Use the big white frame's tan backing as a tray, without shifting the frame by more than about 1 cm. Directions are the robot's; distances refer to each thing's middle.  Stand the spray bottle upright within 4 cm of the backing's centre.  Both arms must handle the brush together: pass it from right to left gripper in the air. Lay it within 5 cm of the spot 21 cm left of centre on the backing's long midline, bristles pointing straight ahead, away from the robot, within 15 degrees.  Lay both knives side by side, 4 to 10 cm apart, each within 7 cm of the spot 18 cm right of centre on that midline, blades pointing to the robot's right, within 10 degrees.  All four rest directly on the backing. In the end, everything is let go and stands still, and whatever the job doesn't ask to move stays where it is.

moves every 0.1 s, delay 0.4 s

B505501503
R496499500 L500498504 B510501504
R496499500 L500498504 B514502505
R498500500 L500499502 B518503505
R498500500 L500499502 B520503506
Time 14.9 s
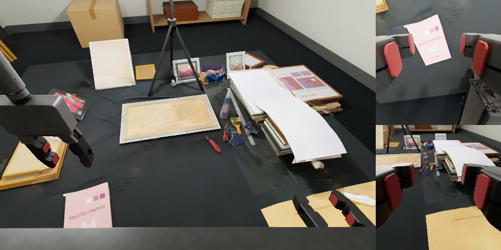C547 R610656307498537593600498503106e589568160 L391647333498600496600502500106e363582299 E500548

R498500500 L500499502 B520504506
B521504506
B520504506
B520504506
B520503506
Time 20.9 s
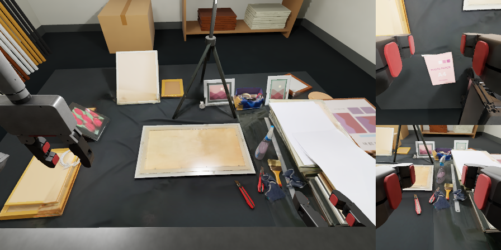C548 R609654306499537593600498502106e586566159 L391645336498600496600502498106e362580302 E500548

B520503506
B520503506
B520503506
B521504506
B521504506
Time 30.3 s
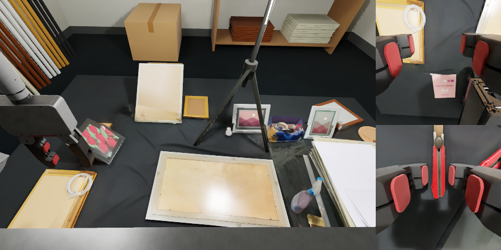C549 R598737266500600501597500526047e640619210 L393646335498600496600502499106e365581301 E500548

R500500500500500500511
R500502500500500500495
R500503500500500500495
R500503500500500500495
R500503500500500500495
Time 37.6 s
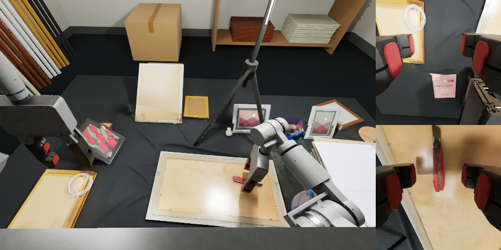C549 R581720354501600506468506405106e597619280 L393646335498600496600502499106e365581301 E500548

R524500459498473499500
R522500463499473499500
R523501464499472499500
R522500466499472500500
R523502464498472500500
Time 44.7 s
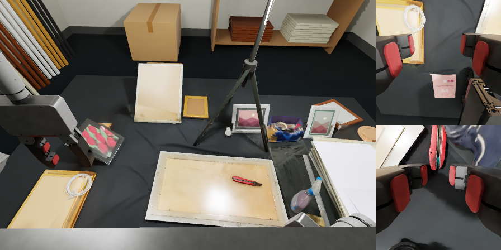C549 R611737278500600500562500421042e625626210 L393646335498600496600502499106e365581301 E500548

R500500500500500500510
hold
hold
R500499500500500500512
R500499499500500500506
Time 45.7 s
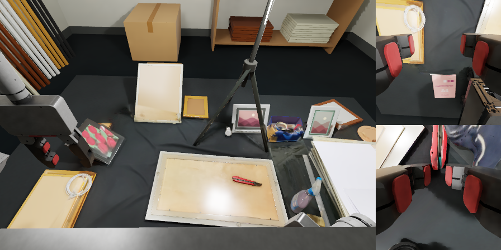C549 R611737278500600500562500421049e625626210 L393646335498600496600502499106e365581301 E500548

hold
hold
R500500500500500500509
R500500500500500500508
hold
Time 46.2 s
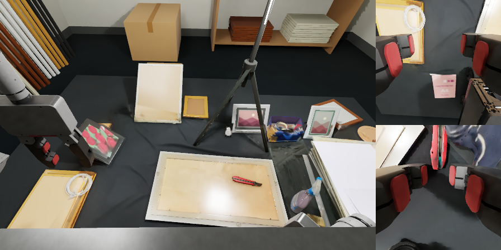C549 R611737278500600501562500421051e625626210 L393646335498600496600502499106e365581301 E500548

R500499500500500500508
R500499500500500500509
hold
R500500500500500500507
R500500500500500500510
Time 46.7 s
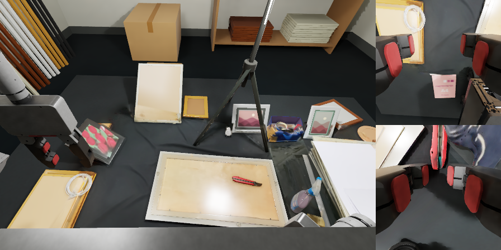C549 R611737278500600500562500421058e625626210 L393646335498600496600502499106e365581301 E500548

hold
R500500500500500500507
R500500500500500500509
hold
R500500500500500500506
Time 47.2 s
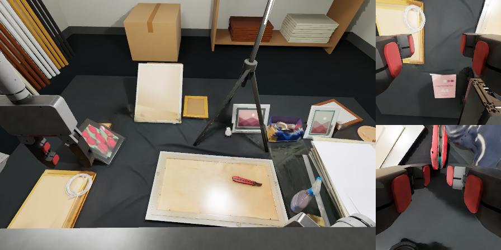C549 R611737278500600500562500421048e625626210 L393646335498600496600502499106e365581301 E500548

R500500500500500500510
hold
R500500500500500500505
R500500500500500500511
hold
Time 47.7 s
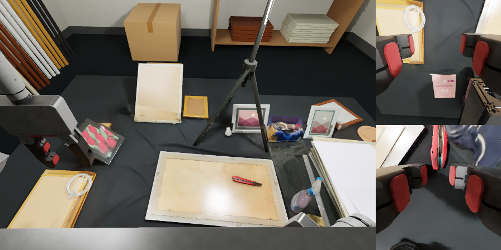C549 R611737278500600501562500421049e625626210 L393646335498600496600502499106e365581301 E500548

R500499500500500500505
R500499500500500500513
hold
R500500500500500500506
R500500500500500500512
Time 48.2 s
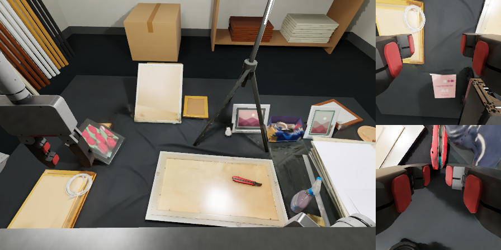C549 R611737278500600500562500421051e625626210 L393646335498600496600502499106e365581301 E500548

hold
hold
R500500500500500500513
hold
hold
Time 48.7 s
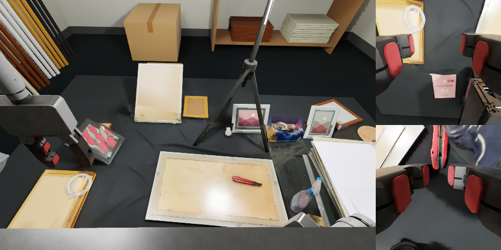C549 R611737278500600500562500421047e625626210 L393646335498600496600502499106e365581301 E500548

R500500500500500500516
hold
hold
R500500500500500500512
hold
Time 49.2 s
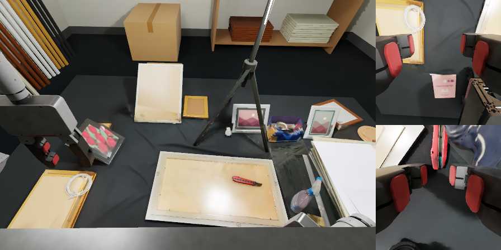C549 R611737278500600501562500421055e625626210 L393646335498600496600502499106e365581301 E500548

hold
R500500500500500500514
hold
hold
R500499500500500500513
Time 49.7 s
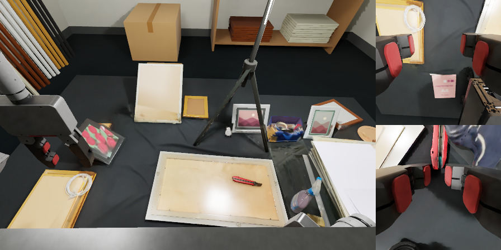C549 R611737278500600500562500421050e625626210 L393646335498600496600502499106e365581301 E500548

hold
hold
R500500500500500500514
hold
hold
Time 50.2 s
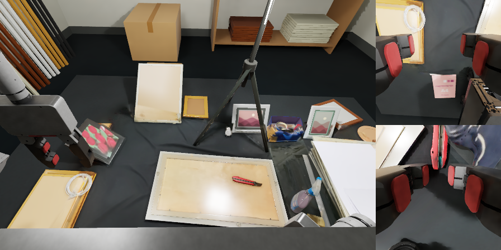C549 R611737278500600500562500421046e625626210 L393646335498600496600502499106e365581301 E500548

R500500500500500500516
hold
hold
R500500500500500500514
hold
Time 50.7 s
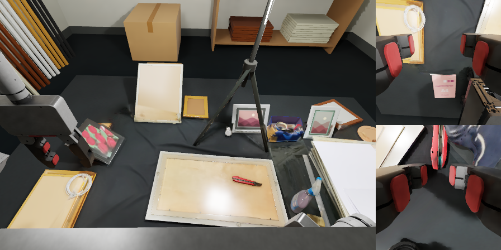C549 R611737278500600500562500421052e625626210 L393646335498600496600502499106e365581301 E500548

hold
R505500503500500500515
R510500506
R511500507
R511500507500499500515
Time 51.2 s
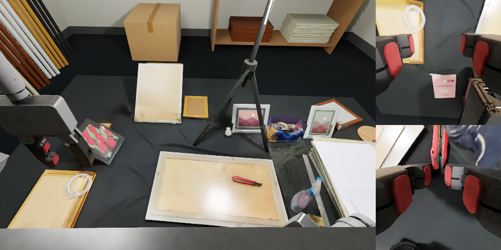C549 R611737278500600500562500421049e625626210 L393646335498600496600502499106e365581301 E500548

R506500504
R502500501
R500500500500500500511
R500500501
hold
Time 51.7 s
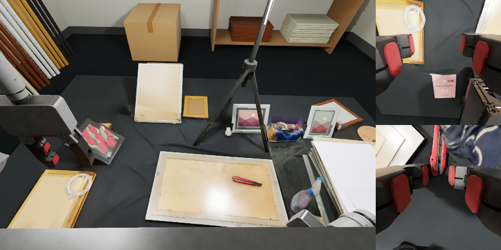C549 R615737281500600500562500421047e627626212 L393646335498600496600502499106e365581301 E500548

R500499500500500500512
hold
hold
R500501500500500500495
R500503500500500500495
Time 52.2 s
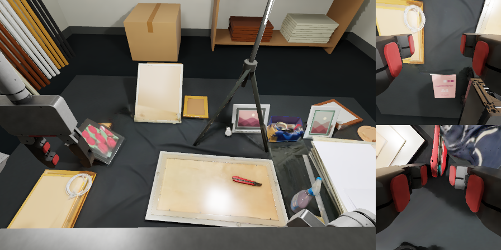C549 R615737281500600500562500421057e627626213 L393646335498600496600502499106e365581301 E500548

R500503500500500500495
R500503500500500500495
R500503500500500500495
R500503500500500500495
R499507499500499500495
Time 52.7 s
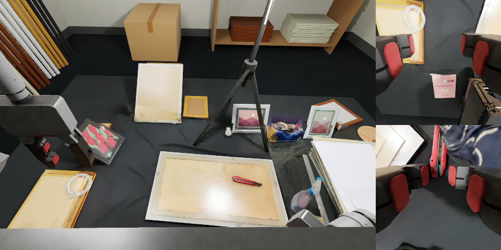C549 R615737281500600500562500421039e627626213 L393646335498600496600502499106e365581301 E500548

R500504499500500500495
R499508497500499500495
R499504500500499500496
R499503500
R500503500
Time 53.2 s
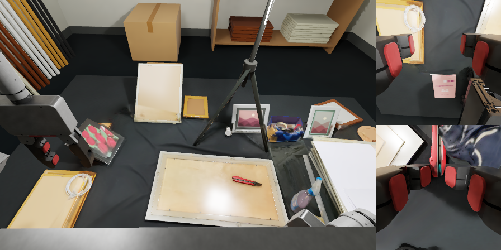C549 R615738282500600500562500421014e627626213 L393646335498600496600502499106e365581301 E500548

R500502500500500500509
hold
hold
R500499501
hold
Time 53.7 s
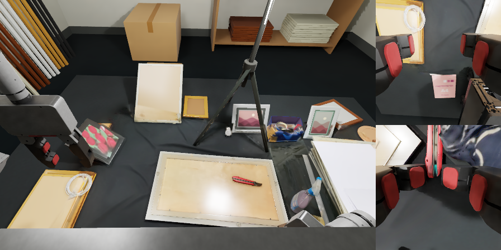C549 R616740281501600500562500421003e627626213 L393646335498600496600502499106e365581301 E500548

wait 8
R494500496
R488500491
R484499488
R483499488
R482500487
R483500487
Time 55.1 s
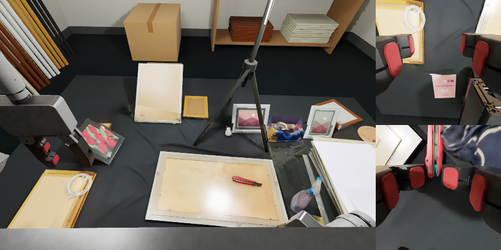C549 R615740280501600500562500422003e626626212 L393646335498600496600502499106e365581301 E500548

R483498487
R483497488
R488491492
R495486496
R499491497
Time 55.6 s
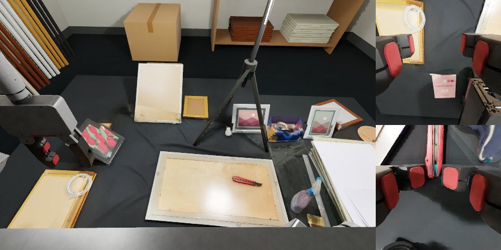C549 R604740273500600500562500422003e622625206 L393646335498600496600502499106e365581301 E500548

R501497499e495500498
Re494501499
hold
R500499500500500500540
R500498500500500500540
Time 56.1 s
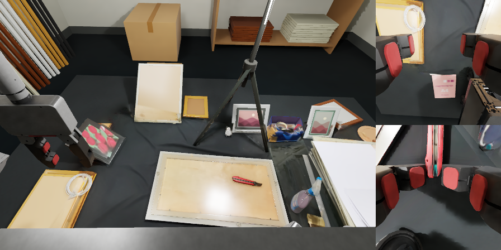C549 R600736271500600500562500422003e619625204 L393646335498600496600502499106e365581301 E500548

R500496500500500500540
R500494500500500500540
R501487501500500500540
R502481502500500500526
R514483511500501500509
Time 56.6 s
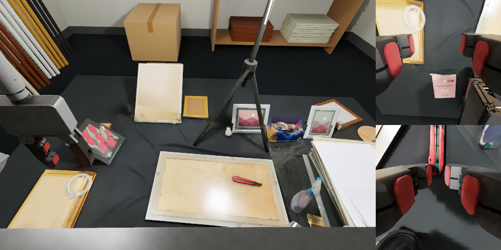C549 R600735271500600500562500422056e618625204 L393646335498600496600502499106e365581301 E500548

R526486522e504508520
R526492522500501500500e503508521
R521496520
R510498510
R502499502
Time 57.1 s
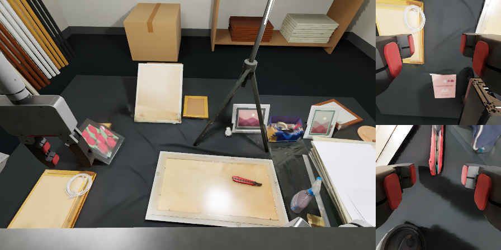C549 R604728274500600500562500421106e619626206 L393646335498600496600502499106e365581301 E500548

hold
hold
hold
R498507500500503500460
R497515499500505500460
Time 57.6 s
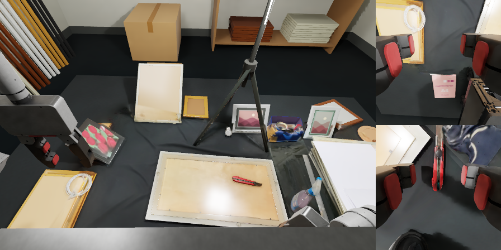C549 R611726281500600501561501421106e621628212 L393646335498600496600502499106e365581301 E500548

R498517499500504500496
R499516500500502500492
R500513500
R500511500
R499508500500500500511
R500505500
R500502500500500500506
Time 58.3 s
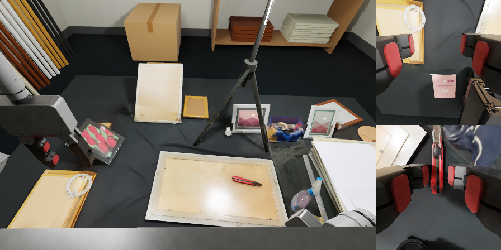C549 R611733280500600500557500418047e619628211 L393646335498600496600502499106e365581301 E500548

R500500500500500500511
R500500501
R500500500500500500505
R500500500500501500510
hold
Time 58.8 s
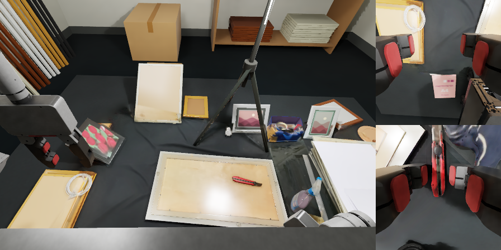C549 R611737280500600500557500418052e619628211 L393646335498600496600502499106e365581301 E500548

R500500500500500500505
R500500500500500500511
hold
hold
R500500500500500500515
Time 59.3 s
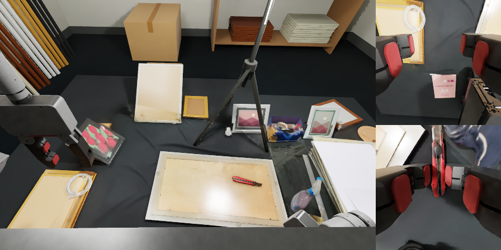C549 R610737280500600500557500418050e619628211 L393646335498600496600502499106e365581301 E500548

hold
hold
R500500500500500500511
hold
hold
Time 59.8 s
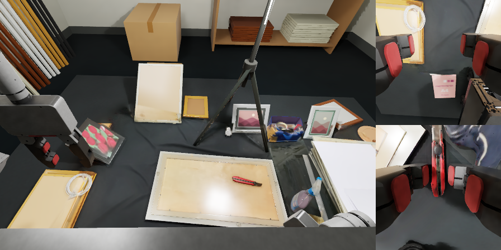C549 R610737280500600500557500418038e619628211 L393646335498600496600502499106e365581301 E500548

R500500500500500500512
hold
hold
R500499500500500500511
R500499500500500500506
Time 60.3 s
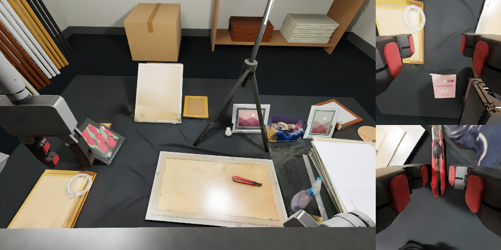C549 R610737280500600500557500418055e619628211 L393646335498600496600502499106e365581301 E500548

hold
R500500500500500500509
R500500501500500500508
hold
R500500500500500500508
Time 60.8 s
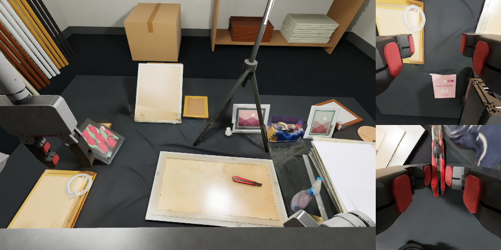C549 R611737280500600500557500418051e619628211 L393646335498600496600502499106e365581301 E500548

R500500499500500500507
hold
R500501500500500500495
R500503500500500500495
R500503500500500500495
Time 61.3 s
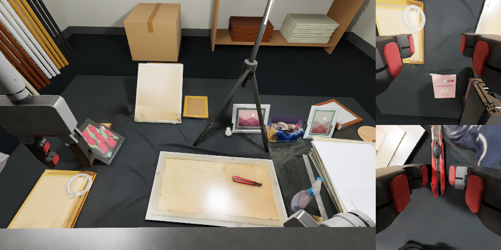C549 R611737280500600500557500418051e619628211 L393646335498600496600502499106e365581301 E500548

R500503500500500500495
R500503500500500500495
R500503501500500500495
R500502500500500500495
R500502500500500500495
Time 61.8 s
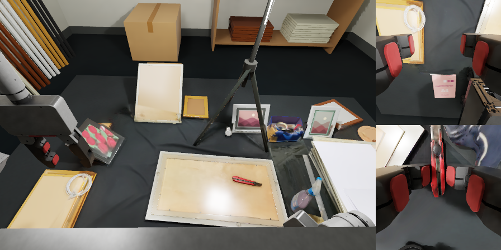C549 R611738280500600500557500418029e619628211 L393646335498600496600502499106e365581301 E500548

R499503500
R499503501
R500505500
R500504500500500500509
hold
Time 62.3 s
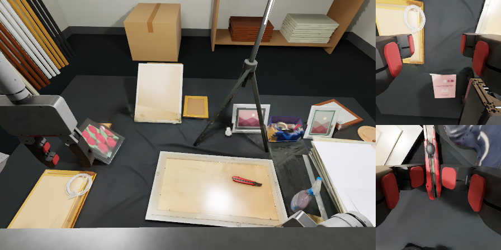C549 R611739279501600500556499417005e619628211 L393646335498600496600502499106e365581301 E500548

hold
hold
hold
R500499500
R500500500
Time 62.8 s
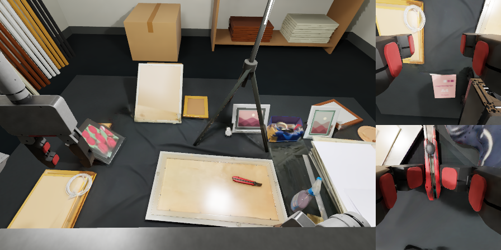C549 R611740280500600500556499417003e618628211 L393646335498600496600502499106e365581301 E500548

hold
R500498500
R500497500
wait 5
R500492499
R501485498
R502475497
R502466497
R495463510500504500500
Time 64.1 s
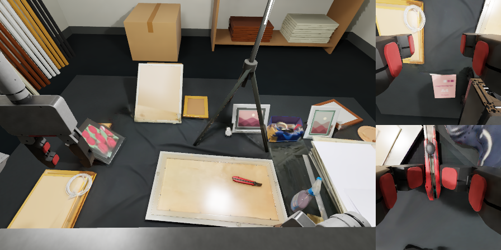C549 R610739280500600500556500417003e618628212 L393646335498600496600502499106e365581301 E500548

R487464522500509500500
R478476538501517500500e466515545
R472489551502523500500e457513551
R471494551502526500500
R472496548502527500500
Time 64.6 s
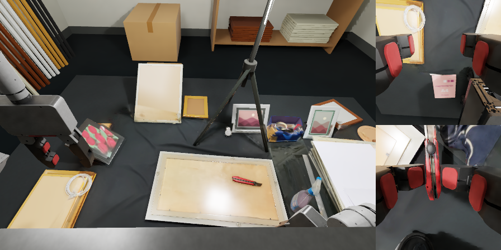C549 R609722283501600500551499414003e615630218 L393646335498600496600502499106e365581301 E500548

R472497549502527500500
R472498548502527500500
R470501550502526500500e485492541
R469503553502525501500e490489543
R472508550502517501500
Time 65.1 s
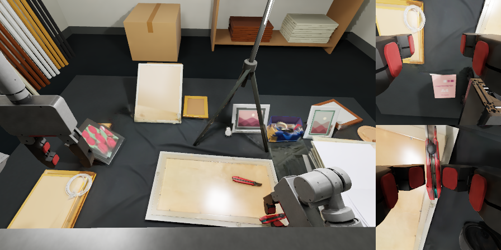C549 R594719308501600502506502400003e597633242 L393646335498600496600502499106e365581301 E500548

R476513543501510500500
R483521528501505500500
R492528513e513497511
R497523506e518500507
R499517500
